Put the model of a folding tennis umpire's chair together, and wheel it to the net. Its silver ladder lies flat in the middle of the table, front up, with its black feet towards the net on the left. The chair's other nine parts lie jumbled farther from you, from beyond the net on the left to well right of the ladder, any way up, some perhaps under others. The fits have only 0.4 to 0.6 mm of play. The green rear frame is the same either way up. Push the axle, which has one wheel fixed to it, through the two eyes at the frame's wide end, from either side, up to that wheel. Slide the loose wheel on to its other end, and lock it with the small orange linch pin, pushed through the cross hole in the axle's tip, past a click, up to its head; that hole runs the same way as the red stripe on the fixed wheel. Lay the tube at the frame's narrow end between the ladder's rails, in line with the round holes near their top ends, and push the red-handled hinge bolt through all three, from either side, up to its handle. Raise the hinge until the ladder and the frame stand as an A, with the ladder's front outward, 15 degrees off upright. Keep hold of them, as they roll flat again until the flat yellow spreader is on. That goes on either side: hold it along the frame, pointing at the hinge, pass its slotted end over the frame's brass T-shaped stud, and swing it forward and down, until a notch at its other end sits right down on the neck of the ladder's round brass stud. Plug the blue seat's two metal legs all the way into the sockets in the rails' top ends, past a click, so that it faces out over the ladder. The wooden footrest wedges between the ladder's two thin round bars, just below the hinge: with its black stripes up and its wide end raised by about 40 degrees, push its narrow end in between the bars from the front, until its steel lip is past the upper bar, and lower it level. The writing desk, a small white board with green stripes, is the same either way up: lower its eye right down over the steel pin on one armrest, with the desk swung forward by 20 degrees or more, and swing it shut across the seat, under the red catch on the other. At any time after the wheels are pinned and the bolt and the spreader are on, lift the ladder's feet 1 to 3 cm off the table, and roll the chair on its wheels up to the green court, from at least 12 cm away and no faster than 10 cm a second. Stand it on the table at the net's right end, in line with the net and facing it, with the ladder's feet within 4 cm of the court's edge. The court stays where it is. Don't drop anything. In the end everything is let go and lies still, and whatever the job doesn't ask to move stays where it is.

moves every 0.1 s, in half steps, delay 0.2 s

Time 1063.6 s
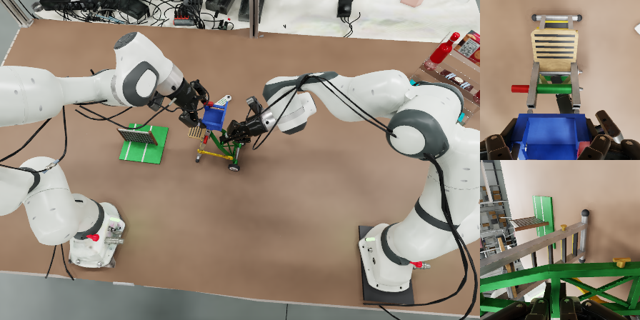C567 R485760383413546481548587490011e604649340 L475724386550586490521500598077e364623315

L497502500
L497506500
L497508500
L496510501
L496512501
L494516503
L494518503
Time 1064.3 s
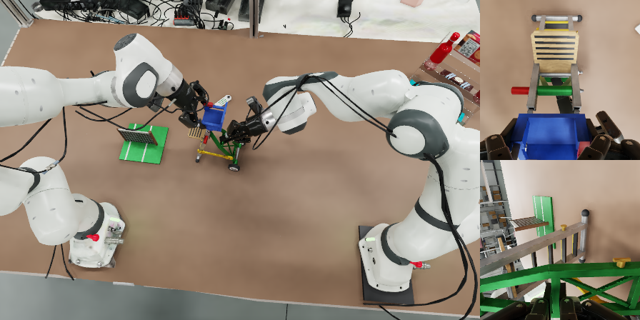C567 R485760383413546481548587490011e604649340 L475725386550586490521500598077e364623315

L494522503
L494526503
L491528503
L490534501500500506490
L490536501498500507490
